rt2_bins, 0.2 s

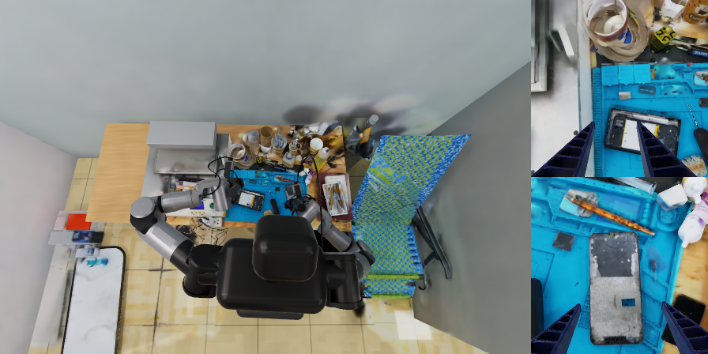R 329 -132 56, 47 11 -88, 24 -97 1, 88. L 383 193 197, 49 -3 -87, -5 -100 0, 48. Camera 64 14 1288, 30 2 -95, 4 -100 -1

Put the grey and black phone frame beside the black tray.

0 126 129 126 128 129 128 40 128 129 129 129 127 128 136
